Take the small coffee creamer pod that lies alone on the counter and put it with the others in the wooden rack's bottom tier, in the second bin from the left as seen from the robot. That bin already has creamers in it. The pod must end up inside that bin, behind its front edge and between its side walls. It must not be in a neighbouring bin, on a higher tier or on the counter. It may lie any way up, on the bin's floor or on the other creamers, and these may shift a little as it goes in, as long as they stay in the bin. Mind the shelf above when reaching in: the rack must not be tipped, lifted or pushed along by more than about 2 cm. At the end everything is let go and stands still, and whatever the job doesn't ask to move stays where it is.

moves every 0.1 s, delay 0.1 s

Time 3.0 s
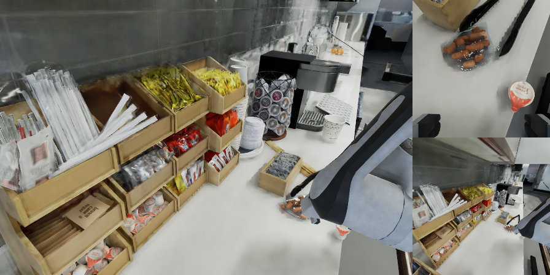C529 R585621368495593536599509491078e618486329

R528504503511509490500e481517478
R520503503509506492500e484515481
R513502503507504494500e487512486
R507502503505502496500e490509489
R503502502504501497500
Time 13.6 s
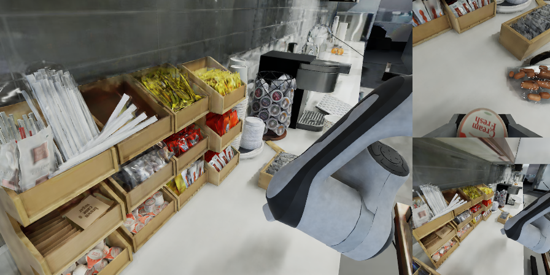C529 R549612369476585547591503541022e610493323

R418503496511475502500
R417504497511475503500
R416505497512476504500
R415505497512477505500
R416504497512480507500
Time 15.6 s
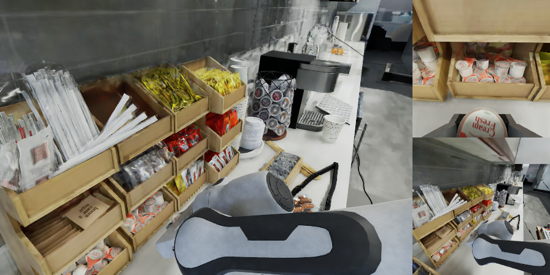C529 R485616362436567537550501586022e596536292

R489495502503498503500
R489495502503498503500
R489495502503498503500
R489495502503498503500
R490496502502498503500
R493498502
R496500502
R499501501
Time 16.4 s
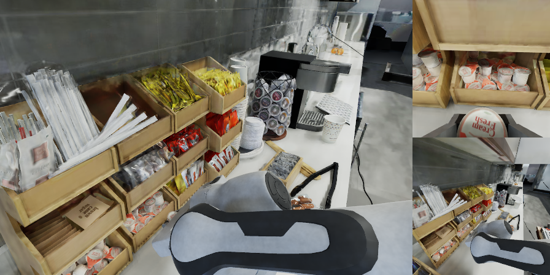C529 R482615362433564537549500587022e596538292

hold
hold
hold
hold
R496501503
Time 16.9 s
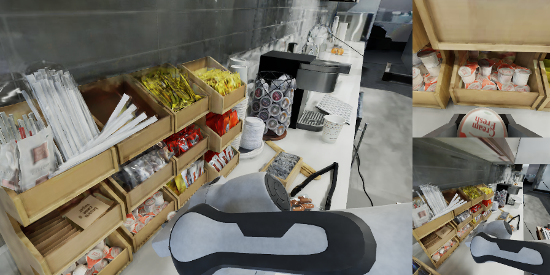C529 R482615362433564537549500587022e595539292

R492503506500501500500
R487505510
R483507513500502500500
R480508514
R478509515501503500500
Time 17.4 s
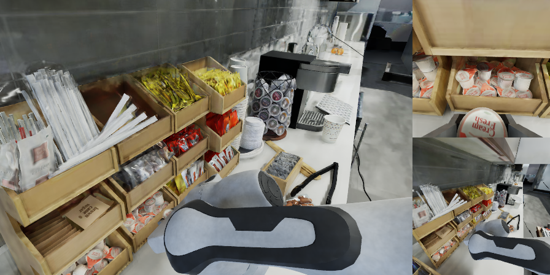C529 R478616365433564537548501587022e593540295

R477508514501503500500
R476508513501503501500
R476508512501503501500
R476508512501503501500
R477508511
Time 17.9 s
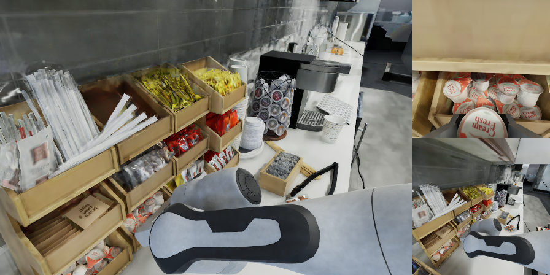C529 R471619371434564538550500587022e587545302

R479508510
R481508508
R483508506
R485508504
R487508502
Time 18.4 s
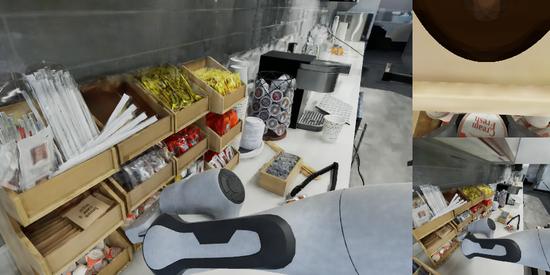C529 R465622375434564539551500586022e584550308

R490508501
R492507500
R494503499
R495500499
R495497498
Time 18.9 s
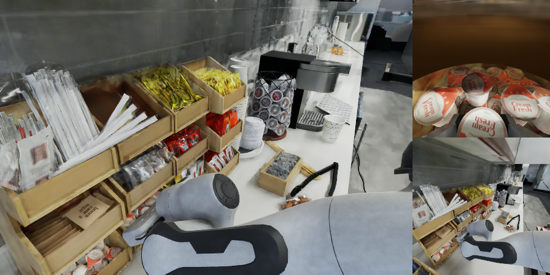C529 R463625376434564539551499586022e583553309

R496498499
R496498499
R496498499
R496498499
R496498498
R496498498
R496498498
R497498499
R497498499
R497498499
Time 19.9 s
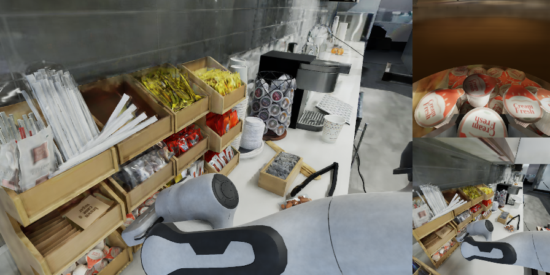C529 R463625376434564539551500586022e583554309

R497498499
R498498499
R498498499
R498498499
R498498499
R498498499
R498498499
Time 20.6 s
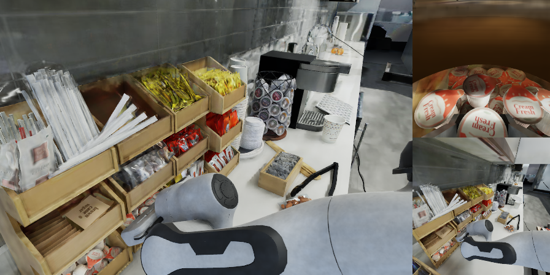C529 R463625376434564539551500586022e583554310

R498498499
R499498499
R499498499
R500498500
R500498500
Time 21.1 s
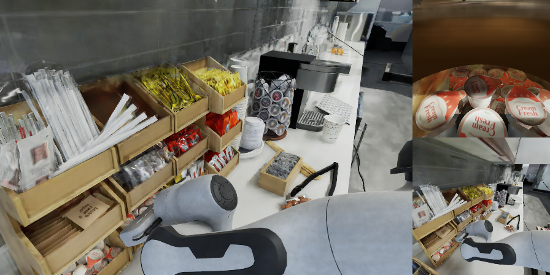C529 R462625376434563540551500586022e582554310

R500498500
R500498500
R500498500
R500498500
R500498500
R500498499500500500532
R500498499500500500532
R501498499499500500520
R500500497
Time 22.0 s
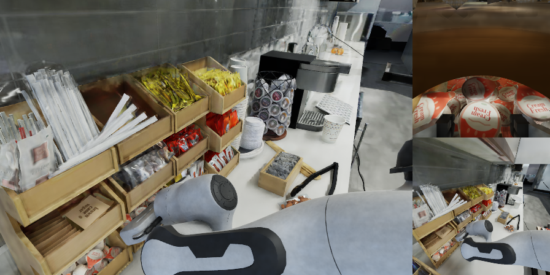C529 R463625377434563541552499585052e582554310

R500499495
R500499496
R500499496
R505495493
R510492490
R519486484
R527481479
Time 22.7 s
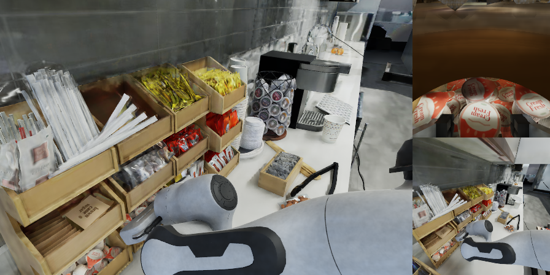C529 R463624376433562541552500585052e583552309

R537476473
R546473469498500498500
R549474471498500497500
R549476475498500496500
R544481482499500496500
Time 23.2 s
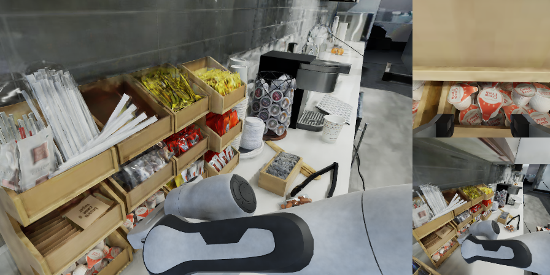C529 R471616367432562540551501586052e588543302

R539485487499500496500
R531490494499500497500
R524494497
R519496500
R516497500
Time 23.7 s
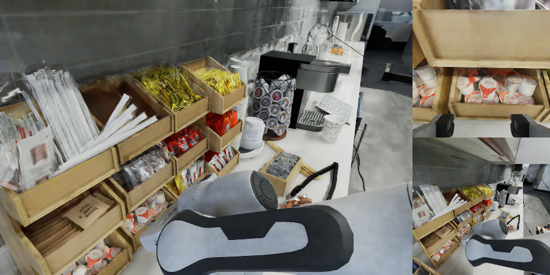C529 R477613364434563540552500585052e592537297

R514497499
R513497498
R513497498
R513497498
R513497498
R513497498
R513497498
R512497497
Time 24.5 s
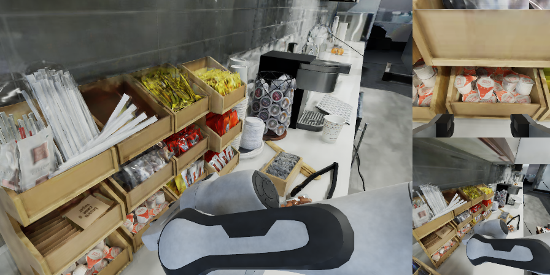C529 R479613364434563541552499585052e592536297

R509498497
R505499498
R503500499
hold
hold
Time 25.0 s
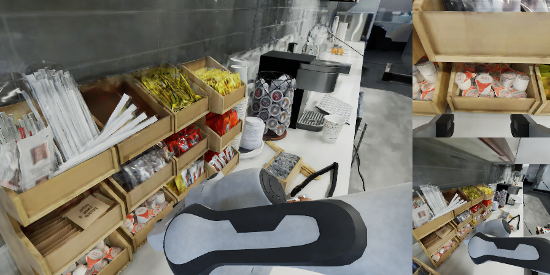C529 R481613363434564540552500586052e594535295

hold
hold
hold
hold
hold
hold
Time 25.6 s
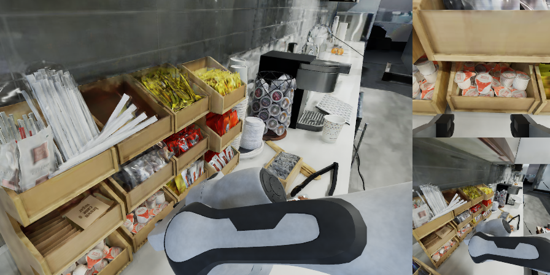C529 R481613364434564540552500586052e594535295

hold
hold
hold
hold
hold
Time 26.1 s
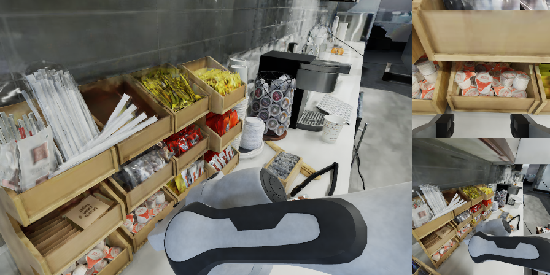C529 R481613363434564540552500586052e594535295

hold
hold
hold
hold
hold
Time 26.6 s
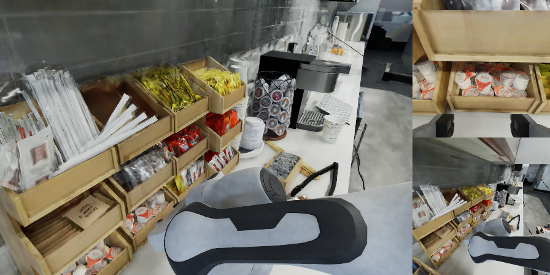C529 R481613363434564540552500586052e594535295

done
